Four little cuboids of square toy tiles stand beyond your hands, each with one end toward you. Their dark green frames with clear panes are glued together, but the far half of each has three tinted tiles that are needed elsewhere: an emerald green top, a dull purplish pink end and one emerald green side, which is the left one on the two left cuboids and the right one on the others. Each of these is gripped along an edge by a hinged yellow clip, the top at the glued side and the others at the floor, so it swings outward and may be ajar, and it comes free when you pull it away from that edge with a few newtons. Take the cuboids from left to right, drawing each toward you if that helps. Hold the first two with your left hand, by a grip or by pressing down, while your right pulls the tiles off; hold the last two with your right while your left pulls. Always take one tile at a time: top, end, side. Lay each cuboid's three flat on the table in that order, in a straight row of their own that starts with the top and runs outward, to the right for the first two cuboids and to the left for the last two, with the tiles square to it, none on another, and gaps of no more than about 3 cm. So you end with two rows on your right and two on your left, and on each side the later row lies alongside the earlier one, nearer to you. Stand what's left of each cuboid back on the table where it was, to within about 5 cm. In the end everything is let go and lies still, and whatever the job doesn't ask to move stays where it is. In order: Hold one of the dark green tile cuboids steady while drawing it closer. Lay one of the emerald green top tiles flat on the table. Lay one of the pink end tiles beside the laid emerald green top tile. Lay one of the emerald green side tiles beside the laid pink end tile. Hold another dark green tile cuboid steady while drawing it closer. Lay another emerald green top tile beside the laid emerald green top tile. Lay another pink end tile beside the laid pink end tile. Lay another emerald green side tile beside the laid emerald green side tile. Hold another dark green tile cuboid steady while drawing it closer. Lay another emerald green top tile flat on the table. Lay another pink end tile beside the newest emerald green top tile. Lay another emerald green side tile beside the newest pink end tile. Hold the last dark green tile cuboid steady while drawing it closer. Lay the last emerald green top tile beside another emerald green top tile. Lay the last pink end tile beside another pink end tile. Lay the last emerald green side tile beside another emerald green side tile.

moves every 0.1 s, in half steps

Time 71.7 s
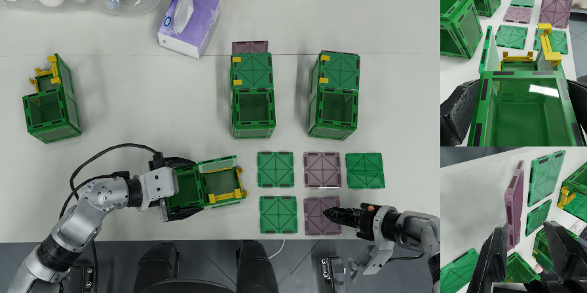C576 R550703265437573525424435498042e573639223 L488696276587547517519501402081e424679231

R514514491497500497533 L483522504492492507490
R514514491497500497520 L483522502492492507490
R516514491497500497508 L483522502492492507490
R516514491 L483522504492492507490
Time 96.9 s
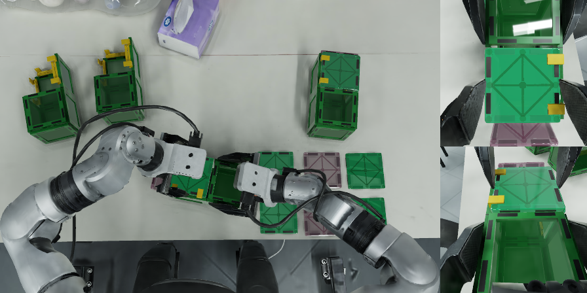C576 R497698280411542517518498598081e567660239 L485693282552585490480501402071e429658257

R508520493493502494490 L498502502500500500490
R508520493493502494490 L498502502500498500490
R508518493493500494490 L500498508506498499490
R508520493493500494490 L502494517513498499490
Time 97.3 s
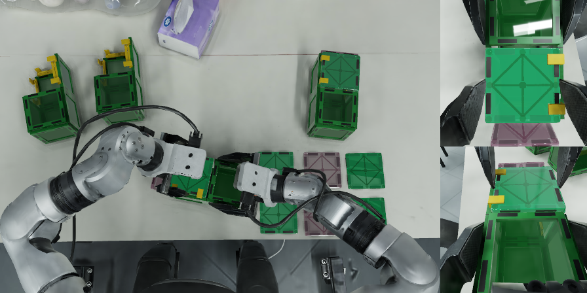C576 R497698280411542517518498598081e567660239 L486693282552585491480502402070e429658257

R508520493493502494490 L504494529511498498490
R508520493493502494490 L506494538506500499490
R506520493493502494490 L507494544
R508520493493502494490 L507496534
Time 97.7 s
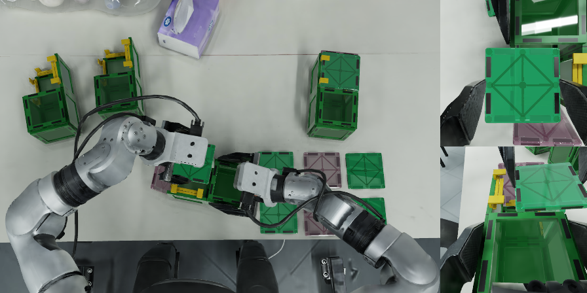C576 R497698280411542517518498598081e567660239 L486692288552585495481506402070e431658259

R508520493493502494490 L505496524
R508520493493500496490 L504478517
R508520493493500494490 L506458511
R508520493493502494490 L505464507
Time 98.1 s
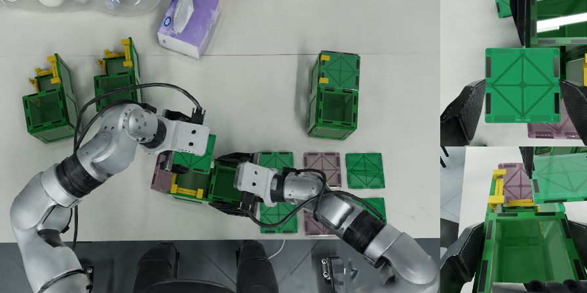C576 R496698280411542517518498598081e567660239 L487689292552586496481506402070e433656261

R508520493493502494490 L504482499
R508520493493502494490 L505492497
R508520493493502494490 L505492497
R508520493493502494490 L505492497
R508520493493502494490 L505492497
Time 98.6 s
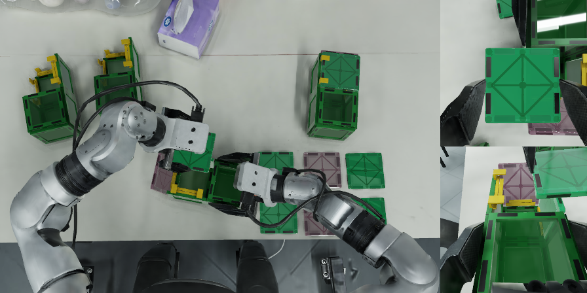C576 R496698280411542517518498598081e567660239 L487688292551586495481506402070e433655261

R508520493493502494490 L504492499
R508520493493502494490 L504494499
R508520493493502494490
R508520493493502494490
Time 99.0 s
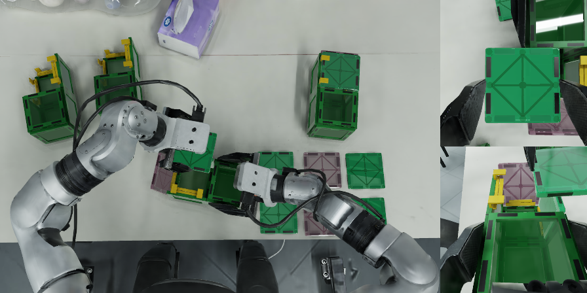C576 R496698280411542517518498598081e567660239 L487688292552585495480506402070e433655261

R508520493493502494490
R508520493493502494490 L467496501500496500490
R508520493493502494490 L436492501498492500490
R508520493493502494490 L395494496496490499490
R508520493493502494490 L373498491494490499490
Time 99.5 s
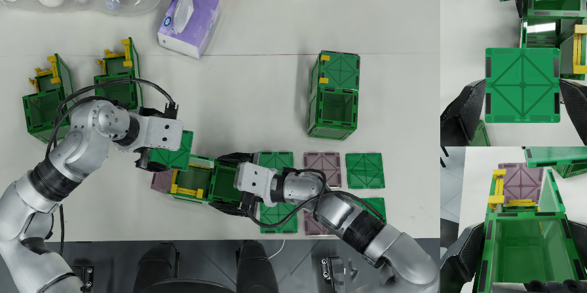C576 R496698280411542517518498598081e567660239 L473687292552586496486504401070e426654256

R508520493493502494490 L372528487494488499490
R508520493493502494490 L387558484495488497490e453498441
R508520493493502494490 L437588480497488497490e472514457
R508520493493502494490 L476602480498488498490
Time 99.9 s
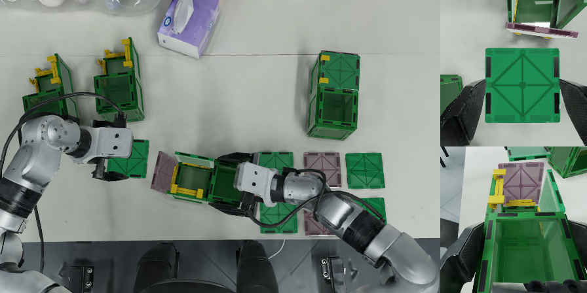C576 R496698280411542517518498598081e567660239 L456698289552585497495500400070e418654246

R508520493493502494490 L505594478497492497490
R508520493493502494490 L508576483498492500490
R508520493493502494490 L502550490500494502490
R508520493493502494490 L498536491
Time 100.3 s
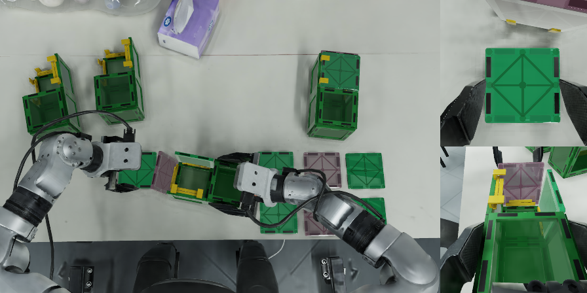C576 R496698280411542517518498598081e567660239 L458709286554584498499499400070e418659244

R508520493493502494490 L497524493
R508520493493502494490 L495524493
R508520493493502494490 L493518494
R508520493493502494490 L493514494
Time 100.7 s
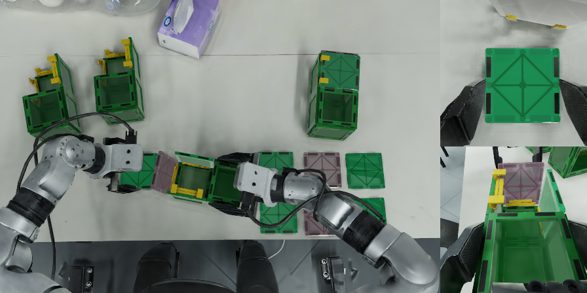C576 R496698280411542517518498598081e567660239 L458711286554584499499499400070e419661244

R508520493493502494490 L493510492498498502514
R508520493493502494490 L495508493498500502511
R508520493493502494490 L495508493498500502507
R508520493493502494490 L495508493
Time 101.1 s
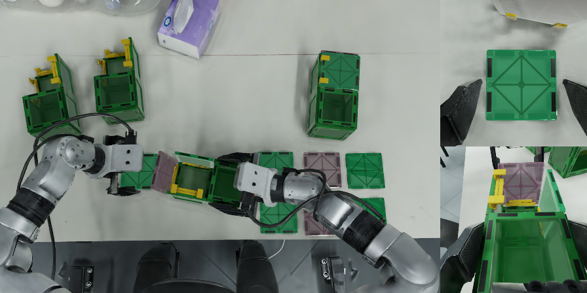C576 R496698280411542517518498598081e567660239 L458712286554584499500499400080e419661244

R508520493493502494490 L495506495
R508520493493502494490 L497504497
R508520493493502494490 L498496498
R508520493493502494490 L498488500
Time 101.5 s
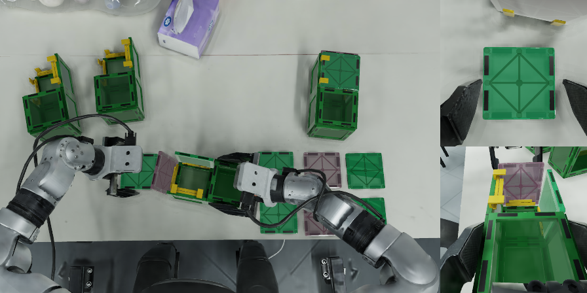C576 R496698280411542517518498598081e567660239 L457712286553585499500499400080e418661244

R508520493493502494490 L500474500
R508520493493502494490 L502462500
R508520493493502494490 L504468501
R508520493493502494490 L506482501
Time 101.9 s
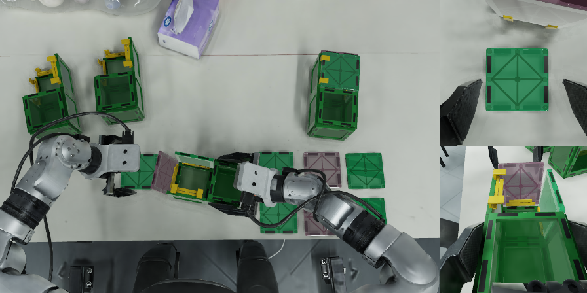C576 R496698280411542517518498598081e567660239 L457708285552585499500499400080e418658244

R508520493493502494490 L503490503
R508520493493502494490 L503492503
R508520493493502494490 L503494503
R508520493493502494490 L503494503
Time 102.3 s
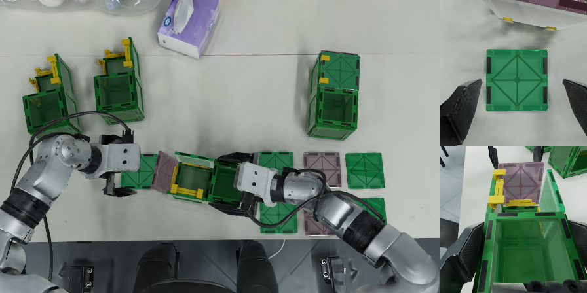C576 R496698280411542517518498598081e567660239 L457708286553585498500498400080e418658244

R508520493493502494490 L502494502
R508520493493502494490 L502496500
R508520493493502494490
R508520493493502494490
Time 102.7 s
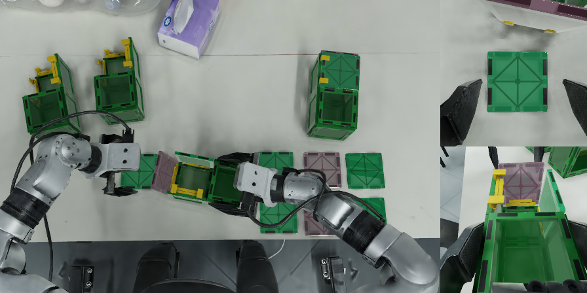C576 R496698280411542517518498598081e567660239 L457707286553585499500499400080e418658244

R508518493493502494490
R508520493493502494490
R508520493493502494490 L500488502505508503460
R508520493493502494490 L500474502513516505460
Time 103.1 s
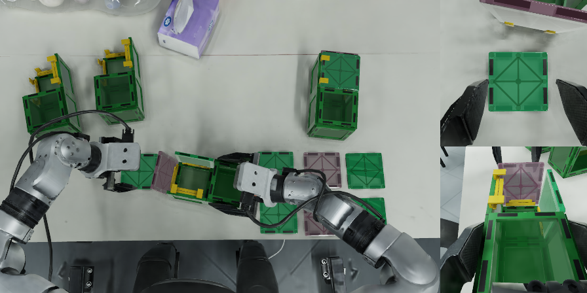C576 R496698280411542517518498598081e567660239 L457707286553585499499499400067e418658244

R508518493493500496490 L498470502526536512470
R508516493495500497490 L500472500535552516488
R508518493495502497490 L502472502541562517500
R506518493493502496490 L500474500543564518500
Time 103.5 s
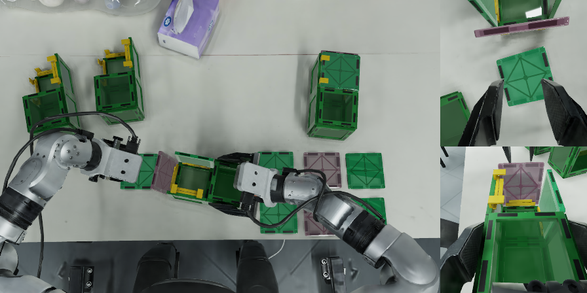C576 R496698280411542517518498598081e567660239 L458701286547588502473517405036e416654243

R508518493493502494490 L502476500543564518500
R508518493493502494490 L503474503545564520500
R508516493493500494490 L511476504545564518500
R508518493493500494490 L514478503545564518500
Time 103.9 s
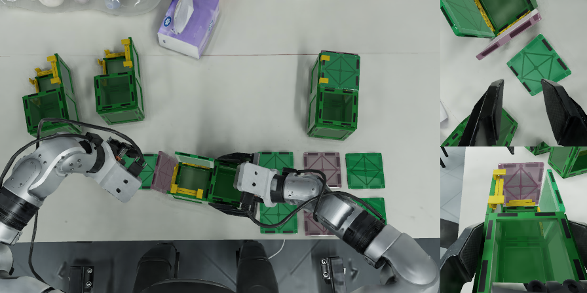C576 R496698280411542517518498598081e567660239 L458696286540591509438534430036e416652243

R508518493493500496490 L521484498543562518500
R507516495495502497490 L523486497545562518500
R506516493495502497490 L526490495545562518500
R506518493493502494490 L526490493545564518500
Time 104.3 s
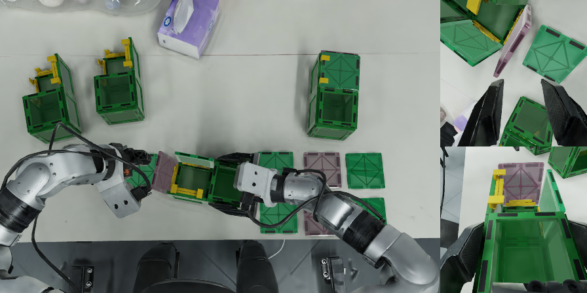C576 R496698280411542517518498598081e567660239 L463693286536591521412541474036e416651243

R508518493493502494490 L526492493541560517500
R508518493493500494490 L524494493539556517500
R508518493493500496490 L520496494532544513500
R508518493493500496490 L517498496524536511500
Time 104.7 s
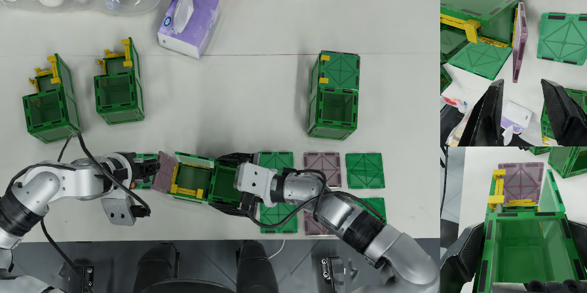C576 R496698280411542517518498598081e567660239 L466691284536589529407535509036e416650244

R506516493495500497490 L511502498513520507500
R506516493495502495490 L504504499505510503500
R506518493493502494490 L502504498
R508518493493502494490 L502504498
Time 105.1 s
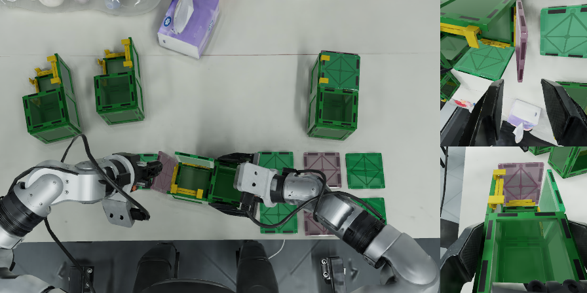C576 R496698280411542517518498598081e567660239 L467691284536588531407532519036e416651244

R508516493493500496490 L500504498
R508516493493500496490 L500504498
R507518495495502495490 L500504498
R506516493495502497490
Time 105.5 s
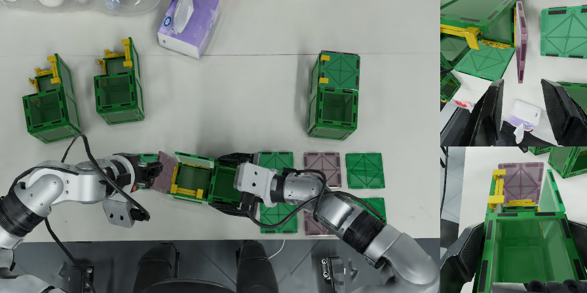C576 R496698280411542517518498598081e567660239 L467691284536588531407532520036e416651244

R507516495495502495490
R508518493493500494490
R508518493493500494490
R508516493493500496490 L506522499498500498500
R507516495495502495490 L515542497497498495500
R507516495495502495490 L515546499497498495500
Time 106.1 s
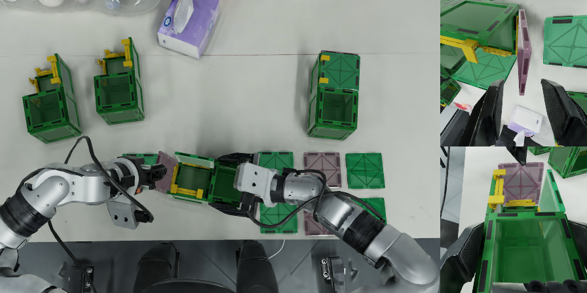C576 R496698280411542517518498598081e567660239 L469696283538588529408534519036e417653244

R507518495493502494490 L510540502497498495500
R508518493493500496490 L503522503
R508518493493500496490 L502510502
R507516495495502495490 L500502500502500502464
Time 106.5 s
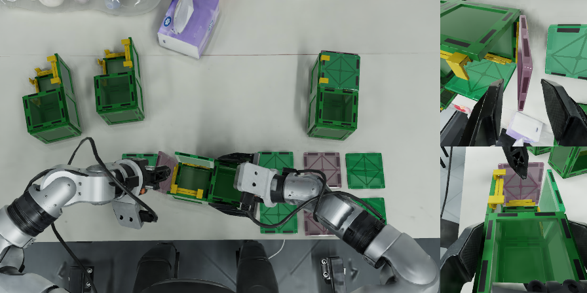C576 R496698280411542517518498598081e567660239 L470700284540587528408536518029e417656245

R506516493495502495490 L500502500502500502464
R508516493493502494490 L500500500500500500479
R507516495493500496490 L500500498500500500495
R507518495493500496490 L500500500500500500495
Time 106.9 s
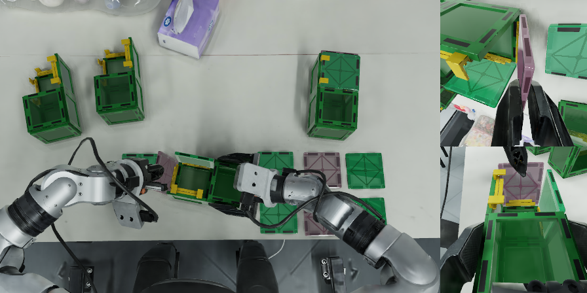C576 R496698280411542517518498598081e567660239 L470700284540587529408536518006e417656245

R507516495495502497490 L500500500500500500495
R506514493495500495490 L494488501
R506514493495500495490 L489474502
R507516495495502495490 L485462501
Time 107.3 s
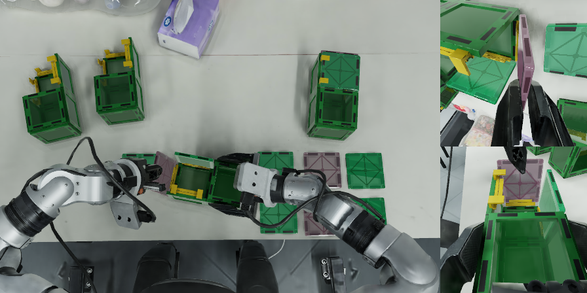C576 R496698280411542517518498598081e567660239 L469698283539587528408535518006e417654244

R507516495495502495490 L485454505
R507516495495502495490 L489450504
R507516495495502495490 L493448503
R507516495495500495490 L498466502
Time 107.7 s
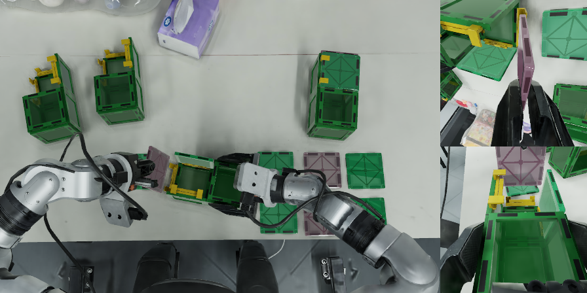C576 R496698280411542517518498598081e567660239 L467690284539587529408535519006e416650244

R507516495495500495490 L500484500
R507516495495502495490 L500494500
R505516495495502495490 L500494502
R507516495495502495490 L499494504
R507516495495500495490 L499494504
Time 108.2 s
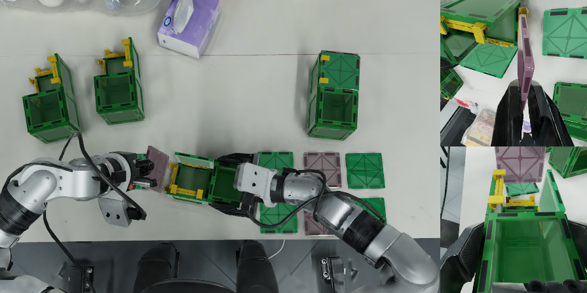C576 R496698280411542517518498598081e567660239 L467689284539587528408535518006e416649244

R507516495495500495490 L500496502
R507516495495502495490
R505516495495502495490
R507516495495502495490
R507516495495500495490
R507516495495500495490 L483502502499496496495
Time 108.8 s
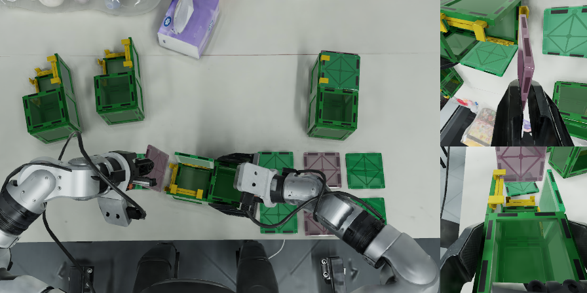C576 R496698280411542517518498598081e567660239 L466689284540587529408536518006e416649243

R507516495495502495490 L466506505500494492495
R505516495495500495490 L445512507499490485495
R507516495495502495490 L437512509499490484495
R507516495495502495490 L430512511502488482495
